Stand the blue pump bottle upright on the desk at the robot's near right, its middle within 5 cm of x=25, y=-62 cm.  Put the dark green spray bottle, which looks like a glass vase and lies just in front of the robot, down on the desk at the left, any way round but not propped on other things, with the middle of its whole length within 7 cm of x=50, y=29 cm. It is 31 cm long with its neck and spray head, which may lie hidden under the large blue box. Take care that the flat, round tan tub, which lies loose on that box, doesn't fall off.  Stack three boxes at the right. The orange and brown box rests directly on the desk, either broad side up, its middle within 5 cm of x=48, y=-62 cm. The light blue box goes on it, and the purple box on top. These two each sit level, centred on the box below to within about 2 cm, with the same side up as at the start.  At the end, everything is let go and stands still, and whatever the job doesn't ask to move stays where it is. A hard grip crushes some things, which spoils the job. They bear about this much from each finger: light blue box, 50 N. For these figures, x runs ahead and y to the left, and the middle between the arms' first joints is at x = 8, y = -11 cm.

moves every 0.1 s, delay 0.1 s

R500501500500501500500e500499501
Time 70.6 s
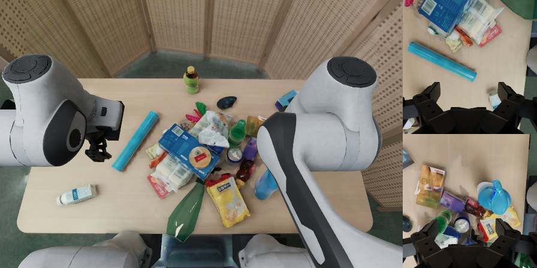C570 R561653299502600499499499400085e559568181 L437654301501600498497498400085e435568184

R501502500498504500500e500498505
R502504500496508500500e499495511
R503506500493512500500e499492518
R503507501492515500500e499490524
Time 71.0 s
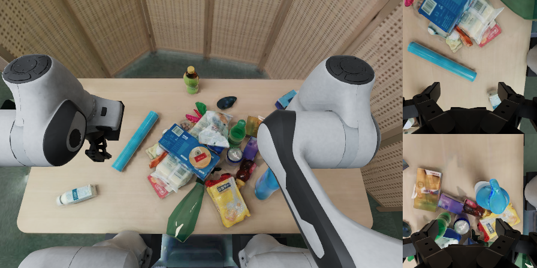C570 R562654299502600496491496401085e559567184 L437654301501600498497498400085e435568184

R503509501490518500500e499490528
R504510501489520499500e500490531
R505511500487523498500e500490536
R504512500487525497500e501491538
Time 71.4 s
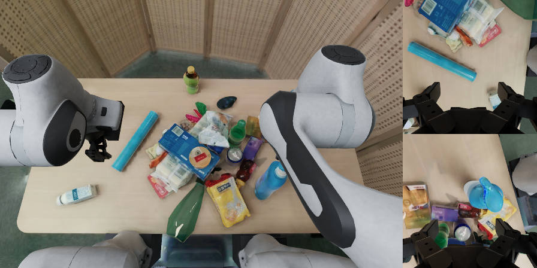C570 R564658298500598481463482409085e559563195 L437654301501600498497498400085e435568184

R504513500486525496500e501493540
R505514500485526495500e502495543
R505514500483527494500e503497546
R505514500483527492500e505499547
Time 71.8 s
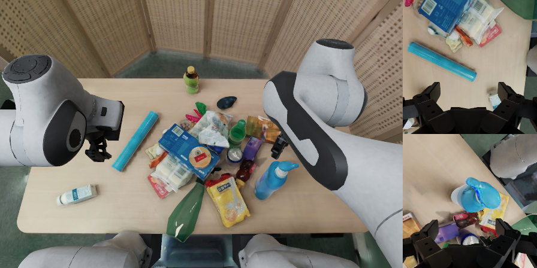C570 R566665297495592461430469435085e560560211 L437654301501600498497498400085e435568184

R504514500483526491500e506502546
R504514499483525490500e506504544
R505514499482524490500e506507543
R505514499483522489500e507509542
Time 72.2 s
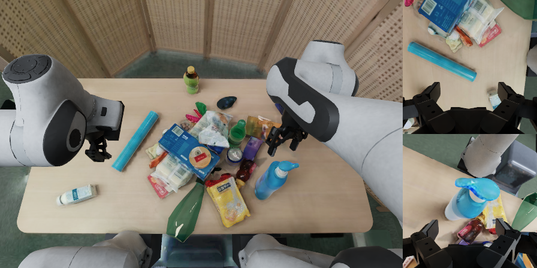C570 R568671296488581442408469476085e562561229 L437654301501600498497498400085e435568184

R503513500483520489500e507510539
R502512499484517489500e507511534
R503511499485516490500e507512531
R504510499487514490500e507511527
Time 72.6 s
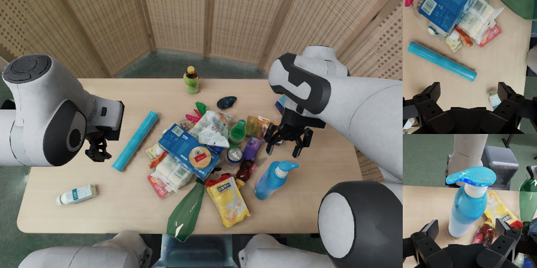C570 R570677295482567428402484509085e565565244 L437654301501600498497498400085e435568184

R502508499489511492500e506510521
R501506500491508493500e504508517
R500505501494506495500e503507513
R500502500496503497500e502504507
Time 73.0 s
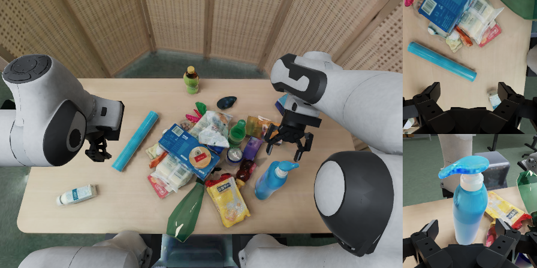C570 R571681294478559422403498525085e567569253 L437654301501600498497498400085e435568184

Re501501502
hold
hold
hold
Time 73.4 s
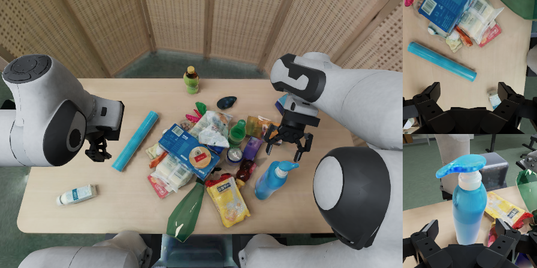C570 R571681294478557421404500527085e568570254 L437654301501600498497498400085e435568184

hold
R497505493
R494510485
R492514479
R493514479
R494512482
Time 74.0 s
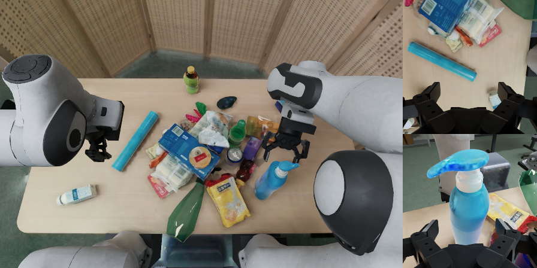C570 R569685288478556420404501527085e567569253 L437654301501600498497498400085e435568184

R494513483
R494511486
R495508489
R497503495501501500460
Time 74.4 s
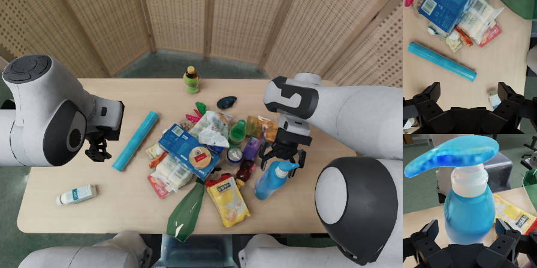C570 R567689282478557420404501527085e567568251 L437654301501600498497498400085e435568184

R499501498501501500460
R499500500501501501460
R499500499501500501460
R499501499500500500460
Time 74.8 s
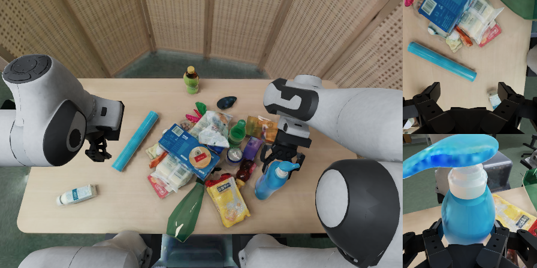C570 R567690281478557421404500527064e566567250 L437654301501600498497498400085e435568184

R499501499500500500460
R499487499500500500460
R500473499
R500474499
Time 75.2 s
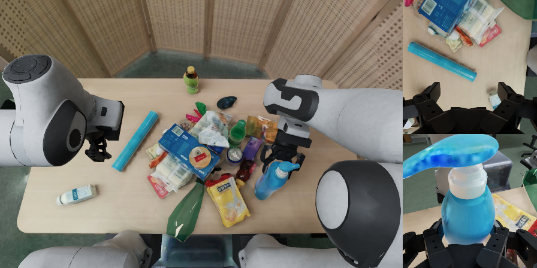C570 R567688281478557421404500527063e566567249 L437654301501600498497498400085e435568184

R500484500
hold
hold
R500494501
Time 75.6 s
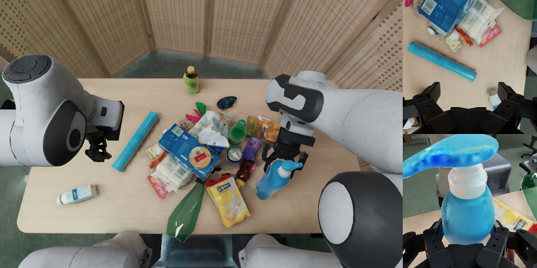C570 R567685281478557421404500527063e566566246 L437654301501600498497498400085e435568184

R500492501
R500496500
hold
hold
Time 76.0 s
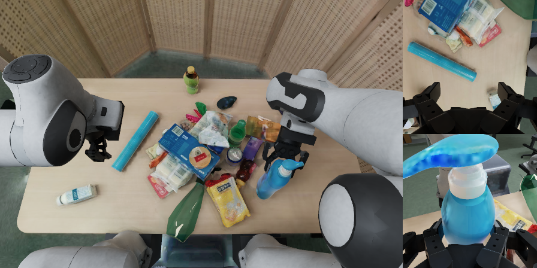C570 R567683281478557421404500527063e566565245 L437654301501600498497498400085e435568184

hold
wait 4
R510499496500499500490
R522499494500498500490
R530500491500497500490
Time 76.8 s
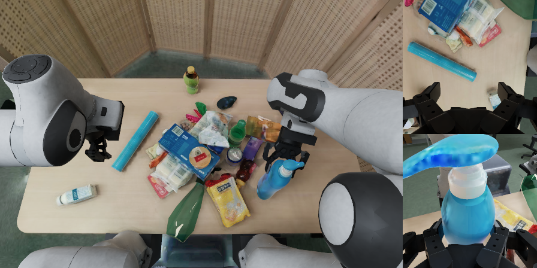C570 R569683280478557421404500527063e566566245 L437654301501600498497498400085e435568184

R530500492500497500490
R527500492500496500490
R527500493500496500490
R528500492500497500490
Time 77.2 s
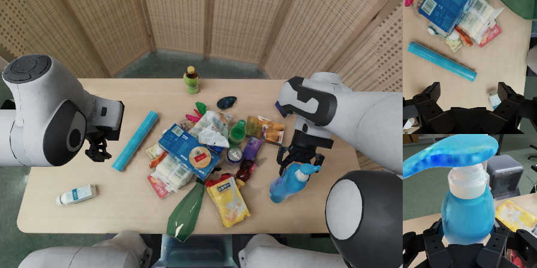C570 R580683277481557420403500523063e568565245 L437654301501600498497498400085e435568184

R528500492500497500490
R528501493500496500490
R528501493500496500490
R528501493500497500490
